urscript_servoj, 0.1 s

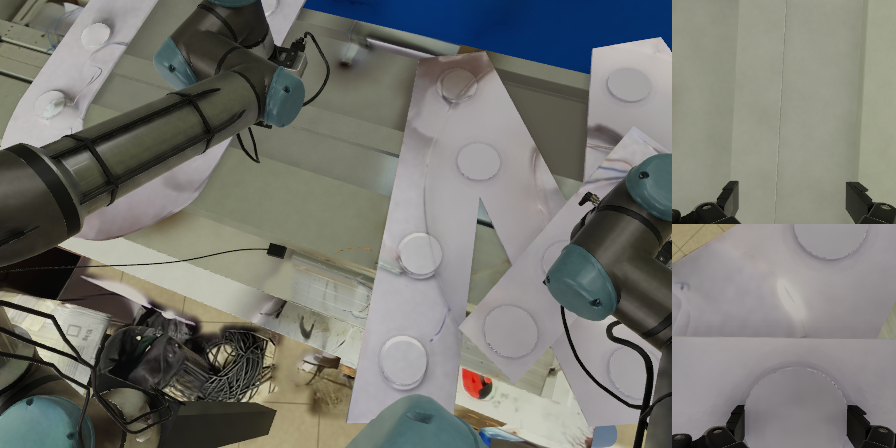R joints 66 -78 116 -128 -90 -87, 509 -365 73, 0 0 -100, -89 46 0, 81. L joints 75 -60 90 -120 -90 -106, 665 236 68, 0 0 -100, -100 -1 0, 87. Camera 198 -141 870, 31 20 -93, 33 -94 -9
servoj([1.1462, -1.3559, 2.0220, -2.2364, -1.5752, -1.5146]) # right
rq_move(20) # right
servoj([1.3026, -1.0440, 1.5679, -2.0967, -1.5749, -1.8491]) # left
rq_move(2) # left

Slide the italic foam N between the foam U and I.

servoj([1.0079, -1.4080, 2.0883, -2.2525, -1.5750, -1.9325]) # right
rq_move(52) # right
servoj([1.1240, -1.1210, 1.6967, -2.1492, -1.5744, -2.0538]) # left
rq_move(0) # left
